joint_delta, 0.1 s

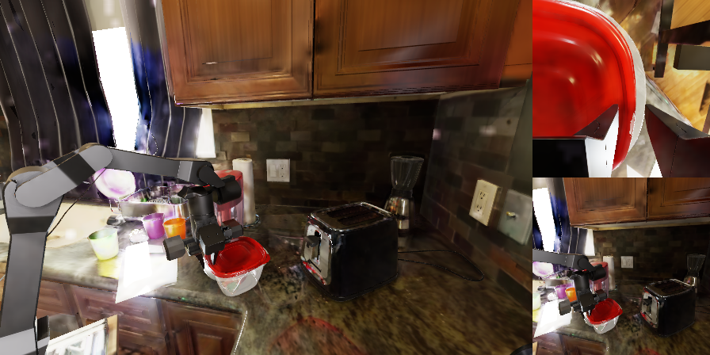R joints 14 107 88 -70 0 103, 340 90 97, 0 0 -100, -100 -2 0, 22. Camera 223 -399 449, 51 82 -26, 85 -53 -3

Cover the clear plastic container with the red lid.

R501495539456503502501
